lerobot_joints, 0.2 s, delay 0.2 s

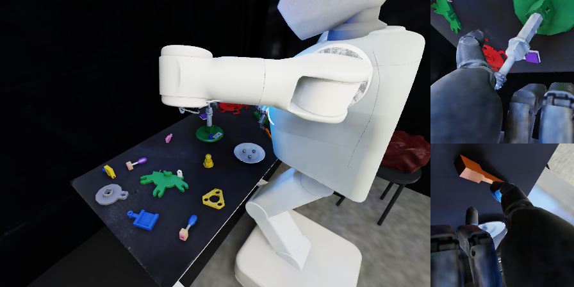R joints 100 -64 -48 106 -115 -14 26, 270 -183 49, -23 18 -96, -60 -80 0, 33, tips -48 -73 201, -46 -115 201, -26 -76 100, -5 -78 93, 13 -85 83. L joints 104 -39 -25 96 -56 3 -28, 495 42 181, -11 -38 -92, 99 8 -15, 96, tips -57 45 197, -61 158 196, -25 77 99, -4 79 94, 15 84 84. Camera -80 660 622, 51 -60 -62, -77 -64 0
{"right_j1.pos": 99.6, "right_j2.pos": -64.2, "right_j3.pos": -47.9, "right_j4.pos": 105.5, "right_j5.pos": -114.9, "right_j6.pos": -14.3, "right_j7.pos": 25.9, "right_grip.pos": 34, "right_thumb_x.pos": -48.0, "right_thumb_y.pos": -73.0, "right_thumb_z.pos": 201.5, "right_index_x.pos": -45.8, "right_index_y.pos": -115.2, "right_index_z.pos": 201.4, "right_middle_x.pos": -25.7, "right_middle_y.pos": -75.5, "right_middle_z.pos": 100.1, "right_ring_x.pos": -4.6, "right_ring_y.pos": -77.8, "right_ring_z.pos": 93.4, "right_little_x.pos": 13.4, "right_little_y.pos": -84.7, "right_little_z.pos": 83.3, "left_j1.pos": 103.9, "left_j2.pos": -38.9, "left_j3.pos": -25.2, "left_j4.pos": 95.6, "left_j5.pos": -56.0, "left_j6.pos": 2.8, "left_j7.pos": -27.9, "left_grip.pos": 100, "left_thumb_x.pos": -57.3, "left_thumb_y.pos": 44.7, "left_thumb_z.pos": 197.4, "left_index_x.pos": -61.1, "left_index_y.pos": 157.7, "left_index_z.pos": 196.3, "left_middle_x.pos": -24.6, "left_middle_y.pos": 76.7, "left_middle_z.pos": 99.3, "left_ring_x.pos": -4.4, "left_ring_y.pos": 78.7, "left_ring_z.pos": 94.3, "left_little_x.pos": 14.9, "left_little_y.pos": 84.1, "left_little_z.pos": 84.1}

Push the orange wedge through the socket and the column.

{"right_j1.pos": 101.1, "right_j2.pos": -62.6, "right_j3.pos": -51.0, "right_j4.pos": 104.2, "right_j5.pos": -113.8, "right_j6.pos": -16.5, "right_j7.pos": 25.8, "right_grip.pos": 37, "right_thumb_x.pos": -47.9, "right_thumb_y.pos": -73.2, "right_thumb_z.pos": 201.4, "right_index_x.pos": -45.7, "right_index_y.pos": -115.0, "right_index_z.pos": 201.3, "right_middle_x.pos": -25.7, "right_middle_y.pos": -75.5, "right_middle_z.pos": 100.1, "right_ring_x.pos": -4.6, "right_ring_y.pos": -77.8, "right_ring_z.pos": 93.4, "right_little_x.pos": 13.4, "right_little_y.pos": -84.7, "right_little_z.pos": 83.3, "left_j1.pos": 103.9, "left_j2.pos": -38.9, "left_j3.pos": -25.2, "left_j4.pos": 95.6, "left_j5.pos": -56.0, "left_j6.pos": 2.8, "left_j7.pos": -27.9, "left_grip.pos": 100, "left_thumb_x.pos": -57.3, "left_thumb_y.pos": 44.7, "left_thumb_z.pos": 197.4, "left_index_x.pos": -61.2, "left_index_y.pos": 157.8, "left_index_z.pos": 196.2, "left_middle_x.pos": -24.6, "left_middle_y.pos": 76.6, "left_middle_z.pos": 99.3, "left_ring_x.pos": -4.4, "left_ring_y.pos": 78.7, "left_ring_z.pos": 94.3, "left_little_x.pos": 14.8, "left_little_y.pos": 84.1, "left_little_z.pos": 84.1}
